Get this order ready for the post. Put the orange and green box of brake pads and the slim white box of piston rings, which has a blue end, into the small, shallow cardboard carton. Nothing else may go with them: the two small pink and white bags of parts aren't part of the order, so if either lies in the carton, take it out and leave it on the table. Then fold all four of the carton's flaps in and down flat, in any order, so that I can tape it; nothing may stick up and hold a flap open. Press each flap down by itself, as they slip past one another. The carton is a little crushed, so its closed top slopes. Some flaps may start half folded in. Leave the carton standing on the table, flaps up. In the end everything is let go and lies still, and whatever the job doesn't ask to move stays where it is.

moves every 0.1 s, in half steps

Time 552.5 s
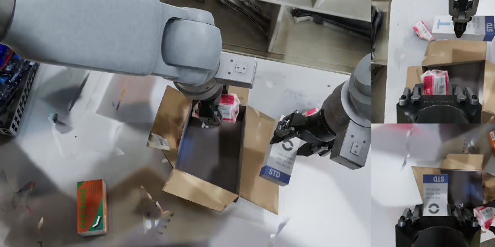C567 R546704326472596507410471531047e612578264 L519704346525596515480520404052e435572316

R503498503 L494504498
hold
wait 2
L478478500500506500490
L459456500500514500490
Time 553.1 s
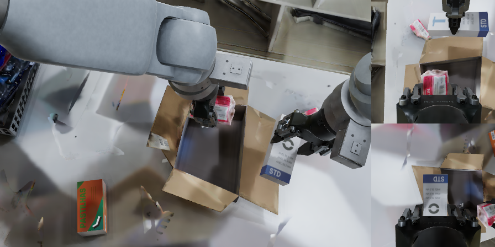C567 R546704326472596508409471531047e612578264 L515702346524596514477520405052e433569314

L451444503500516500490
L470468498500510500490e484464476
L466474499500510500490e482468475
L448470494500516500490
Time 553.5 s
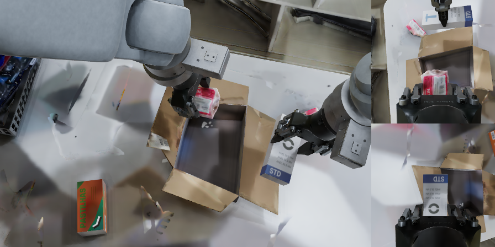C567 R546704327472596508409471531047e612578264 L507694346526596511467520408052e427562309

L461474501500510500490
L458484496500510500490
L445484497500516500490
L431490499500514500490
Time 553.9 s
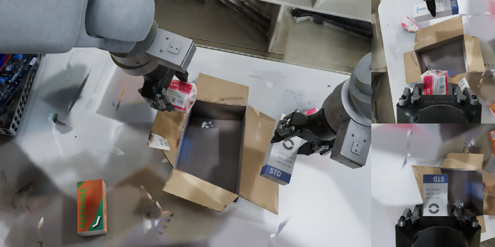C567 R546704327472596508409471531047e612579264 L496690346527596509458520412052e418558304

L434496498500514500490
L433508494499516502490
L436514497500518500490
L441528497498518499490e458520497
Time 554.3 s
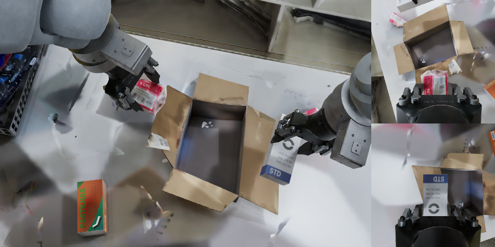C567 R546704327472596508409471531047e612579264 L483692346528596506447521418052e410559301

L444540498498518499490e464526504
L456550497498516499490
L461554501500514500490
L467558501500514500490
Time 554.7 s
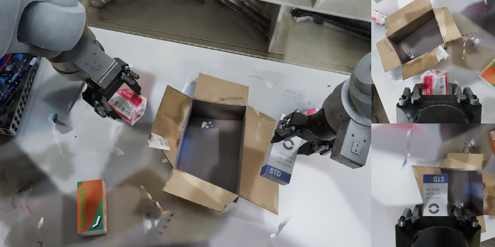C567 R546704327472596508409471531047e612579264 L475701345528596502438520425052e405563303

L470560500500512500490
L473562502500512500490
L475564503500514500490
L475564503500514500490
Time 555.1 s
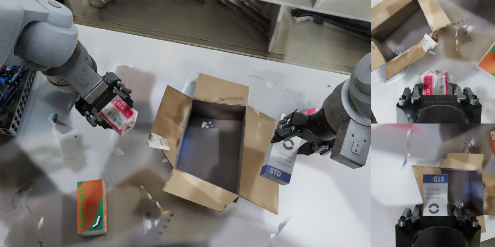C567 R546704327472596508409471531047e612579264 L469714345529596499430521432052e406570308

L475564503499512502490
L477564503499512502490e499548523
L481564503500512500490e497550523
L492562503
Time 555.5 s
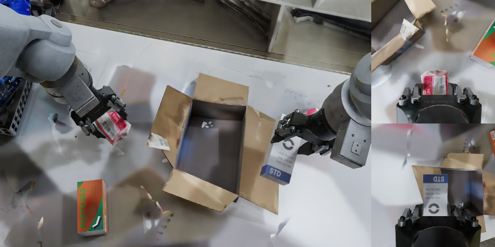C567 R546704327472596508409471531047e612579264 L464729344528596496423520439051e406581313

L498562506
L500552504
L500542504
R484500506501500503490 L502522505500500500523
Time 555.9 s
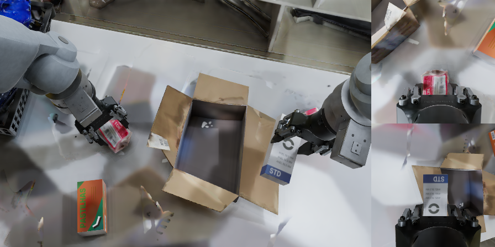C567 R546704327472596508409471531047e612579265 L464739344528596496423520439052e409588317

R469500513501498503490 L502506505500500500523
R459502515501496503490 L502500505503500499519
R459502515 L502500501500500500506
R464502513501498503490 L500470496
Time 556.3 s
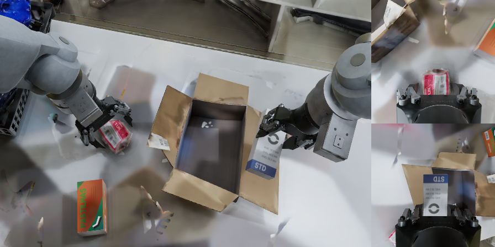C567 R539704329470595508409469529047e609579269 L464739345527596496423519439073e409587316

R467502512501496503490 L501440498
R474502511 L502440501
R474500511501498503490 L495452476503510503506
R471500512 L488452456503518508506e481454473
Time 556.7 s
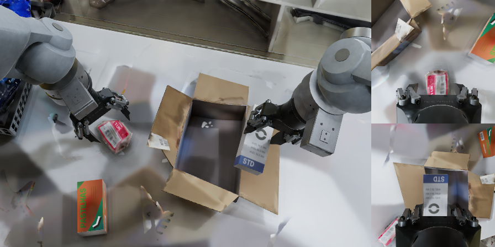C567 R534704331469595508409468527047e607580272 L463729344526596496421519441074e406580313

R474502511501498503490 L492458458503516508500e484462476
R472502510 L491464453503518508500
R471502512501498503490 L487462443505522509500
R475500509 L489468448503518508500
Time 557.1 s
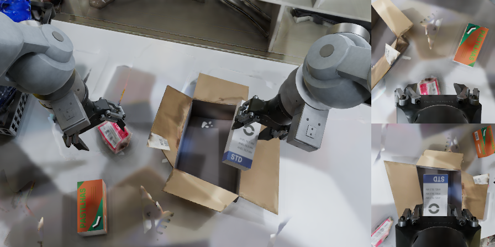C567 R528704334467594508409466525047e603580276 L461719334519598497412516455078e404570307

R472502510501498503490 L491476444501518509500
R464502513501496503490 L486480440504522510500
R459502515 L485488433504524510500
R459500515501496503490e484518522 L483498426504524512500
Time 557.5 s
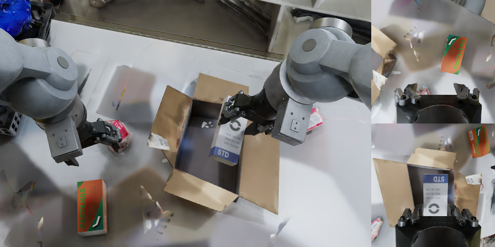C567 R522704336466594508409465523047e600581279 L458716324512599497406511468078e405565304

R463500515e490520518 L485508433504522510500
R469502513501498503490 L489512443503520508500e507500503
R474502511 L489514454501514507500e506504507
R485502505 L496508472499508502500
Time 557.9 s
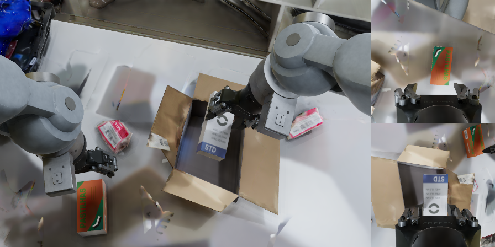C567 R516704338465593508409464521047e598584282 L455718313505600499402505482078e408563304

R488500504 L498506480499506502500
R485500505499498502490 L495508481501506503500
R485502505 L495508476501508503500
R490502504 L496506479501506503500
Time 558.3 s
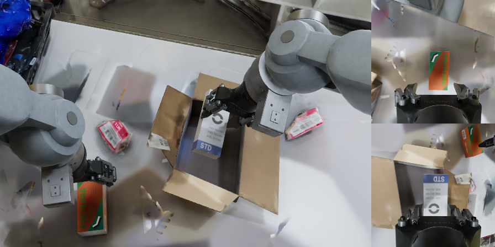C567 R514704339464593508409463521047e597585283 L454719310503600500401503486078e409564305

R490500504 L497506481501504503500
R488500504 L496506483501506503500
R488500504502500501490 L496506483501506503500
R490502502 L497504486
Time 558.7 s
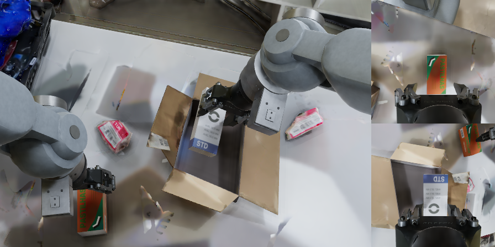C567 R512704340464593508409463520047e596585284 L454720307501600501401501489078e411564306

R494502500 L499502491
R494502498 L500502496
R496500500
hold
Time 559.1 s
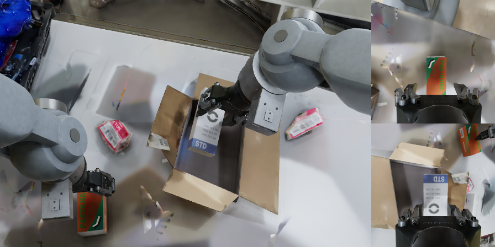C567 R512704340464593508409463520047e595585285 L454720306501600501401501490078e412565307

hold
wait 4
R496524500 L498522499
R489550500 L495544496
R491564496 L493554497
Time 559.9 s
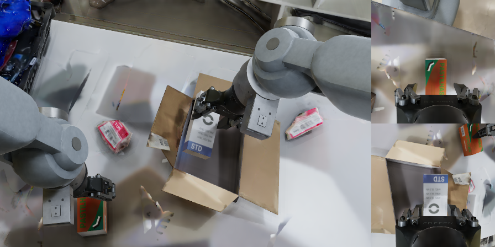C567 R509710340463593509410462520047e594589287 L453726305501600501401501490078e413569310

R494566498 L496554500
R496564500 L498550504
R496564498e496554514 L500544504
R498564499e499558513 L501524507500500500460
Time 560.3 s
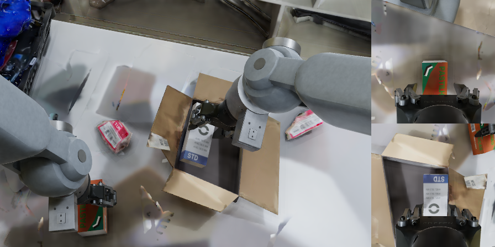C567 R508722340464593509409463519047e592596291 L452735304501600500401501490078e416577315

R496564500 L501506507500500500460
R495554502 L503498508502500501460
R496546500 L502498505500500500460
R499542502 L503498503501500498460
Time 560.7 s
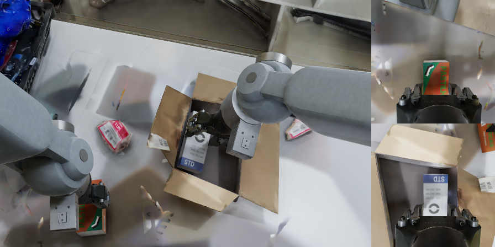C567 R506733341463593509410462520047e590606293 L453736305501600500400501490049e416577315

R500542500e499542502 L500500504503500499460
R503526499500500500514e507532499 L499486502
R500508500499500502510 L500472496
R504502502500500500507 L501466498
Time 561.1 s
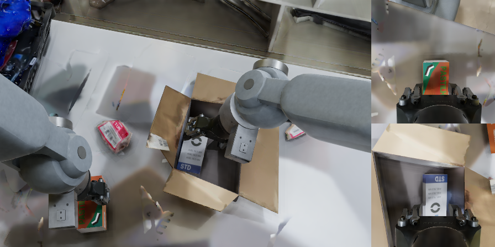C567 R506738341463593508410462520055e590610293 L453733306501600501400501490049e415575314

L499468497
R512476496 L506464500498502499490
R522450494 L512462503499506497490
R528434496e540468471 L518462508500506494490e480474476
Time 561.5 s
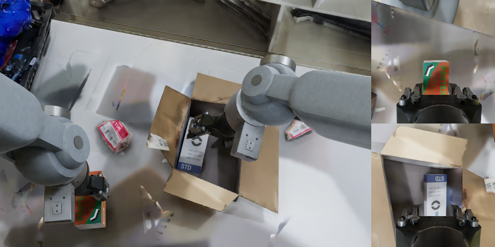C567 R509732340463593508410462520056e593607291 L454725306502600500400502492049e413568310

R528430495e541468469 L519466506500506494490e479478478
R521444496 L516474504500506496490
R524452489496510505500 L519470506500508496490
R533454479491520511500 L524462510500510494490
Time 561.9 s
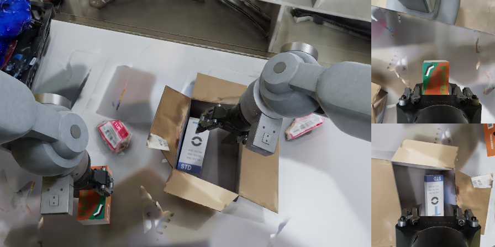C567 R514720338461592508412460525056e601601284 L458719308506600500400506497049e410564305

R545462475491528516500 L531458515501510492490
R545470469491530516500 L530458512501510492490
R543476464489530517500 L531458513501510492490
R540478467489530517500 L531458513501512492490
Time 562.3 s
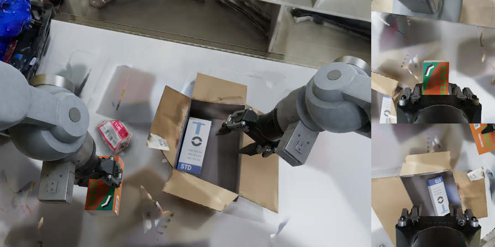C567 R522714332452587511425453547056e614601272 L464710310511599499401511505049e408558301

R538482472489528515500 L529462514501510492490
R531486474491522511500e542514442 L524468516501508492490
R524488480494518510500e533514451 L521474513500506494490
R510492487497510507500 L511484509
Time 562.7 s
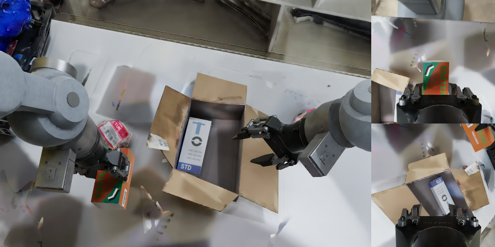C567 R528711328447583514437450560056e621603261 L468704311515599498402515511049e406556297

R511496489496508505500 L510488508501504498490
R512496488496510505500 L510486506
R515496489496510505500 L513486510502502496490e487502495
R512494488496508505500 L512488507502504496490e485502494
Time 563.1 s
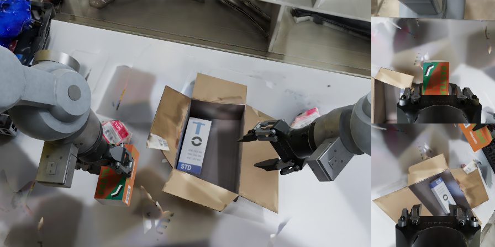C567 R530710326444582515443449565056e624603257 L470702312516599497402517513049e405555296

R513494490498508504500 L508488506
R513496490496508505500 L510486508502504496490
R511496489496508505500 L508488508
R507498494 L505494504
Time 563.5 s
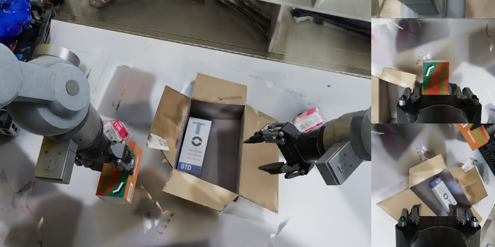C567 R532709324443580517449449569056e626603253 L471700313518598497403518515049e404555295

R502500494 L503498503
hold
hold
hold
hold
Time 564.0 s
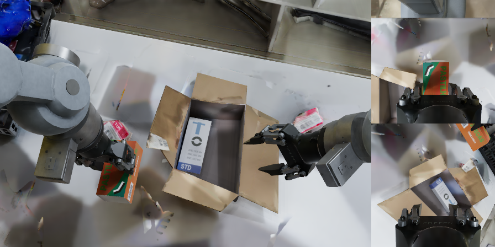C567 R532709324443580517449449569056e626604252 L471700313518598498403518515049e404555295

R498506490495512507460 L527490513
R492510482490526513460 L550482525
R491516470489530517460 L561480534
R487514469488530519473 L560482534
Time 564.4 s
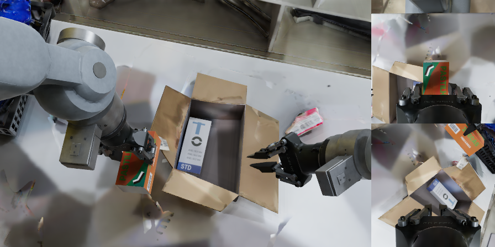C567 R530710322439576523468449580008e628607247 L481697318518598497403519515049e411554298

R489514469486530518486 L560484534
R489514469489530517500 L559486535
R489516469489530517500 L561494536
R486516466486530518500 L563500537
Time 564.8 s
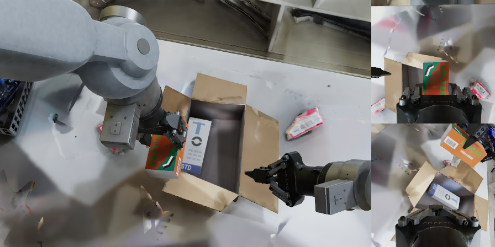C567 R528712317436570532494454588000e631611240 L494695324518598497403518515049e422555302

R487514469488530519500 L561508534
R487514469488528519500 L561512534e537534535
R490516468486528518500 L558520533e531544539
R489514469487530516500e506528466 L560526532500498500490
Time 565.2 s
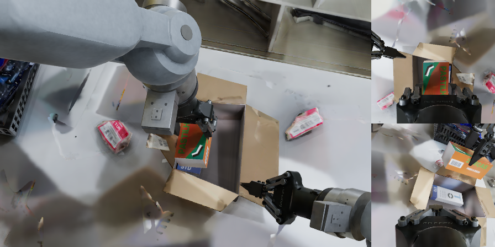C567 R526715312435564541520462590000e632615234 L506698330518598497403518515049e430561309

R487516469487530516500e504528465 L555534529
R485512470488530519500 L551540528e530558537
R488512471488530519500 L538550523e514568538
R487512469488530519500 L533558514
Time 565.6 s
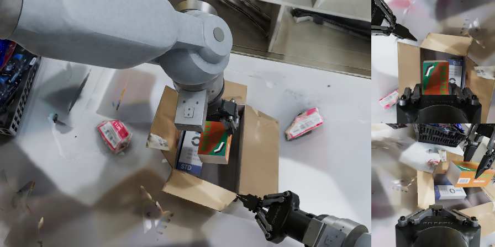C567 R524717308438560551545474585000e633620228 L515707334518598498403518515049e437573316

R485514468488530519500 L520564508
R485516468486528518500 L516568504e505568528
R487514469486528518500 L506570502e497576529
R487514469489530517500 L508570497
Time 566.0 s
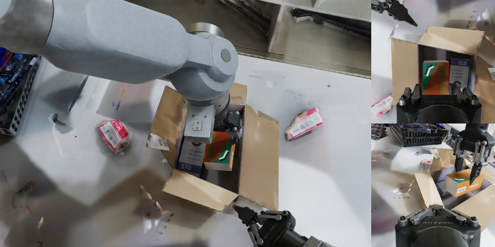C567 R523719303443556560566487574000e632624227 L518721335518598498403518515049e440586321

R483514467488530519500 L507562499
R482514466488528519500 L504558502e498558514
R488510478492516510500 L498552504e488560512
R491506485496502505500 L500544500
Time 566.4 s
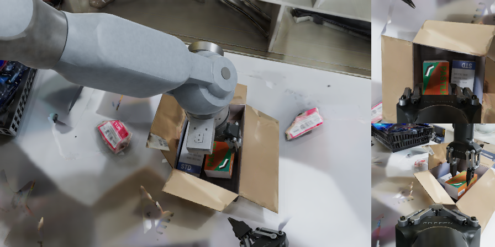C567 R521721298448555565577499563000e632628227 L518733335518598497403518515049e440596324

R496500498 L502522501500498500514
L500508500500498500509
L500502500500500500506
hold
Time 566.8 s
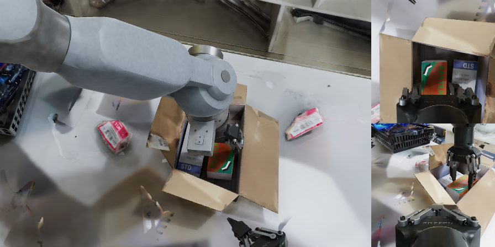C567 R521721298447555565577499563000e632628227 L519734335518598498403518514057e440598324

hold
hold
L494474500
L488446502
L488428504e455470494
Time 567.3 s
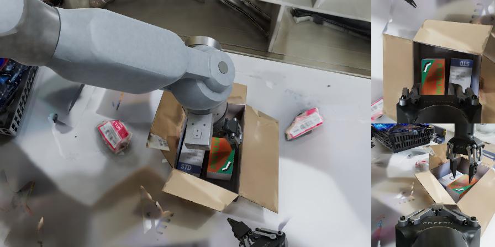C567 R521722298447555565577499564000e632628227 L517727336518598498403518514057e438594323

L489428500e451474493
L495450496
L496464505493490495460
L488470512485478494460
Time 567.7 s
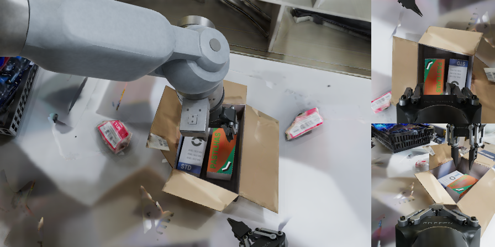C567 R521722298447555565577499564000e632628227 L516718336519598496403520510046e431591322

L483474534483470495460
L487478547482468492473
L486488548482468492486
L486496544482468492500
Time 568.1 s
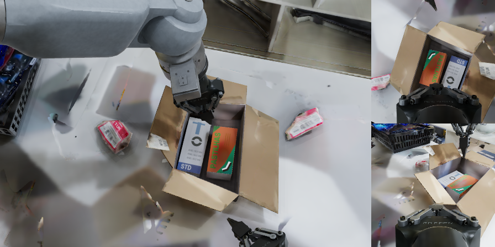C567 R521722298447555565577499564000e632628227 L513714344527595486405524482000e424593322

L487496540482470492500
L485496541481470494500
L489496543481468494500
L488496545482468492500
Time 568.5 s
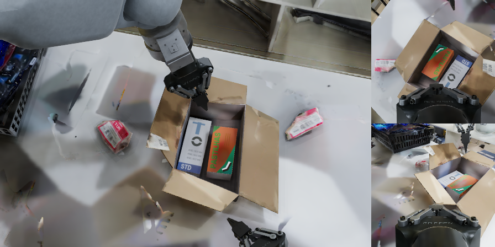C567 R521721298447555565577499564000e632628227 L511713351536591479413525458000e420598322

L486496544482468492500
L484498543482468492500
L487498542483468493500
L485498541483468495500
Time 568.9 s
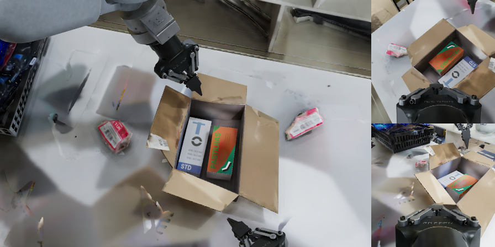C567 R521721298447555565577499564000e632628227 L508712358546586476427521436000e417604322

L487496540481470494500
L487496542482468492500
L483496545482468492500
L485498541481468494500e502516501
